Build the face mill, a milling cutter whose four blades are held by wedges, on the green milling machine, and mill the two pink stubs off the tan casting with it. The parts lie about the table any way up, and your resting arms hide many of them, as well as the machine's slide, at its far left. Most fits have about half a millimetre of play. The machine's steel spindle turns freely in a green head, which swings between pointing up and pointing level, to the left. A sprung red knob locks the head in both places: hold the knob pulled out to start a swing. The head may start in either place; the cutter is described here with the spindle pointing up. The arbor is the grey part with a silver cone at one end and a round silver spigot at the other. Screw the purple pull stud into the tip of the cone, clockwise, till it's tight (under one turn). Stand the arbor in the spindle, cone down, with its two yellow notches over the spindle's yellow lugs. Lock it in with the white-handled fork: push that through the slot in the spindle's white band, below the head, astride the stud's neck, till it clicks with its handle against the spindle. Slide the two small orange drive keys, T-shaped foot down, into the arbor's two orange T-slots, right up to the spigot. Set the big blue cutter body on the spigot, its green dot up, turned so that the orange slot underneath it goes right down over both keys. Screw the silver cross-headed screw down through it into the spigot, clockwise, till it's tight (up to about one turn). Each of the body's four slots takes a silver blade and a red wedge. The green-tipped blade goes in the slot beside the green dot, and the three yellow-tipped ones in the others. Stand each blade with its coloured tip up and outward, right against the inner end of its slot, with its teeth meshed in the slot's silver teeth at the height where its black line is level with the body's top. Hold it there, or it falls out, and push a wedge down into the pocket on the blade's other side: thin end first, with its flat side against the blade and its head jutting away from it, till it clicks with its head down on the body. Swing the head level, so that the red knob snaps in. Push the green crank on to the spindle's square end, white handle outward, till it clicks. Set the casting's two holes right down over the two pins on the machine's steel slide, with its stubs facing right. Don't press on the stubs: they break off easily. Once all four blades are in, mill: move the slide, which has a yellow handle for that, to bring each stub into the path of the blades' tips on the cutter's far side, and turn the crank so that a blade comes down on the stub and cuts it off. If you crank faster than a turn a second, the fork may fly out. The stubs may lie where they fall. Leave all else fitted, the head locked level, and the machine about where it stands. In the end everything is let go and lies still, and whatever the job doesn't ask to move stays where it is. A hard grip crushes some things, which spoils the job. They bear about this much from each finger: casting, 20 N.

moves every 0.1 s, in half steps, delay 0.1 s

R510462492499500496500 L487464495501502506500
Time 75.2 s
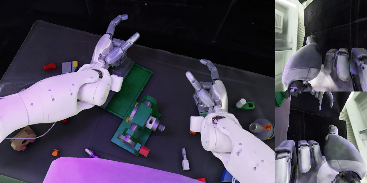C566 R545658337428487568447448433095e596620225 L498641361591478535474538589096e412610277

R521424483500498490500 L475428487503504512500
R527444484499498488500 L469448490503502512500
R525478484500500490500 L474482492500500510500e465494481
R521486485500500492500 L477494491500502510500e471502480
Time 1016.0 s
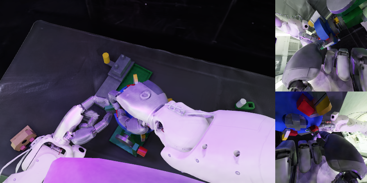C566 R488636297453587512520524405000e571547245 L482647300598501517483502598007e396636205

R502500502515502513500
R502500500516502515500
R502500500516502515500e525534509
R502502500508500506500e524528505
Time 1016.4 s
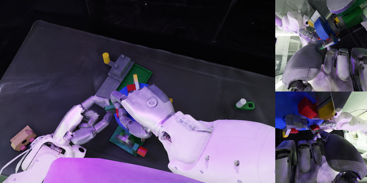C566 R489636298444579523516538409000e572550247 L482646300598501517483502598007e396636205

hold
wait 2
R500504500
R500506500
R500506500e518520500
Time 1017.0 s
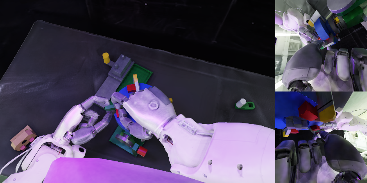C566 R489636297442578524515540409000e575553247 L482646300598501517483502598007e396636205

R500506500e523526501
R502506502
R500506502
R500506500
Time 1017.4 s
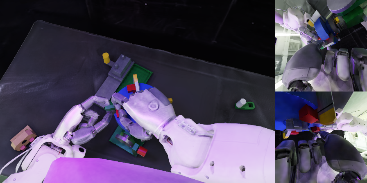C566 R489637298442578524515540409000e578556247 L482646300598501517483502598007e396636205

R500508500e516520500
R500506500e520524500
R502506500
R502506500
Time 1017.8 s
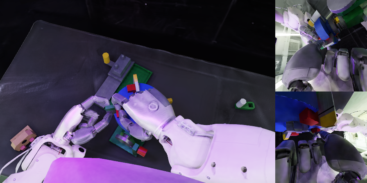C566 R489638298442578524515540409000e580559248 L482646300598501517483502598007e396636205

R502506500
R500500500
hold
hold
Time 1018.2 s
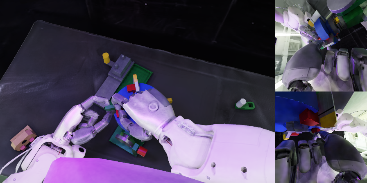C566 R489638298442578525515540409000e580560248 L482646300598501517483502598007e396636205

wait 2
R500502500
R502504498
R502504498
R502506498e514518499
R502506498e516520498
R502506498
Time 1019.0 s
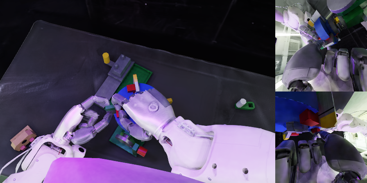C566 R489639297442578525515540410000e581561247 L482646300598501517483502598007e396636205

R502506498
R502506498
R502506498
R502506498
R502506498
R502506498
R502506498
R502506498
R502508498
R502508500
R502508498
R502508498
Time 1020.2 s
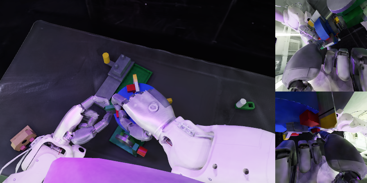C566 R489639298442577525515541410000e582562247 L482646300598501517483502598007e396636205

R502506498
R502506498
R502508498
R502508498
R502506498
R502506498
R503506497 L500502500
R503506497
R502506498 L500504500
R502508498 L502506500
R502508498 L502504500
R502506498 L500504500
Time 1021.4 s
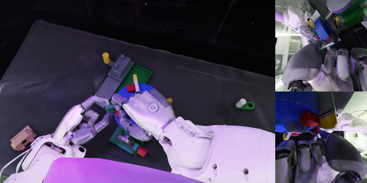C566 R489639298442577525515541410000e582562248 L482646300598500518482501598007e396637205

R502506498 L500504500
R502506498 L500504500
R502506498 L500504500
R502506498
R502506498
R502506498
R502506498 L500504500
R502506498 L500506500
R502506498 L500506500
R502506498 L500504500
R502506498 L500504500
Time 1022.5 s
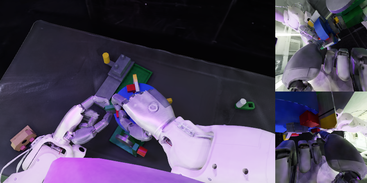C566 R489639298442577525515540410000e582562248 L482647300598500517483501598007e396637205

R502506498 L500504500
R502506498 L500504500
R502506498 L500504500
R502506498 L500504500
R502506498 L500504500
R502508498 L500504500
R502508498 L500504500
R503510497 L500504500
R503510497e510516500 L502504498
R503510497e510516500 L502504498
R503510497
R503510497
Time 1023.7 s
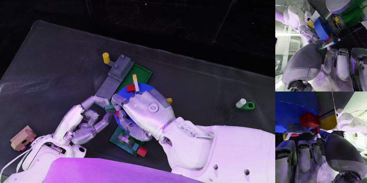C566 R489639298441577525515541410000e583564247 L482647300598500518482501598007e396637205

R503510497
R503510497
R503510497
R503510497
R503510497
R503510497 L500504500500500500517
R503510497 L500504500500500500517
R503510497 L500502500498500500511
R503510497
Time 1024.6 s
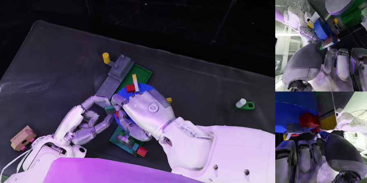C566 R489639298441577525515541410000e583564247 L482647300598500517483501598018e396637205

R503510497
R503510497
R503504497 L496500499
R503498497 L491500498
R502494500 L489500498
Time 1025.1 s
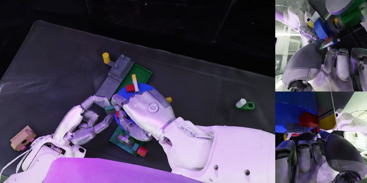C566 R489639297442577525515540410000e583564247 L481647300598500518482502598019e396636205

R500492500 L491500498
R500490500 L493500497
R500490502e509504494 L493500497
R498490502e509504496 L493500497
